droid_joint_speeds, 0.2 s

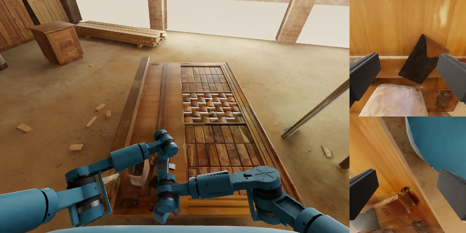R joints 147 -108 -16 66 63 -73 31, 323 28 66, -1 1 -100, -87 48 1, 72. L joints -125 -110 153 -50 -23 84 31, 492 53 88, -1 -1 -100, -100 1 1, 72. Torso joints 29. Base. Camera 60 1 891, 74 0 -68, 0 -100 1

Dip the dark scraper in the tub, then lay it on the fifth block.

[0.00, 0.00, 0.00, 0.00, 0.00, 0.00, 0.00, 0.00, 0.00, 0.00, 0.00, 0.00, 0.00, 0.00, 0.00, 0.00, 0.000, 0.050, 0.001, 0.00]
